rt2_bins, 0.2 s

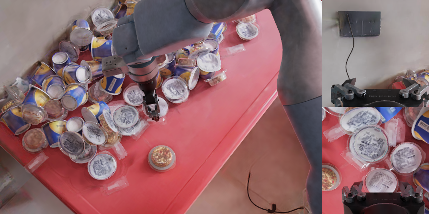R 487 -302 37, -9 -11 -99, 77 -64 0, 80. L 541 201 231, 94 -17 -28, -18 -98 0, 104. Camera 134 49 892, 35 -37 -86, -73 -69 0

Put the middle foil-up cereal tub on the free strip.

0 119 133 144 128 128 128 89 128 128 128 128 128 128 0
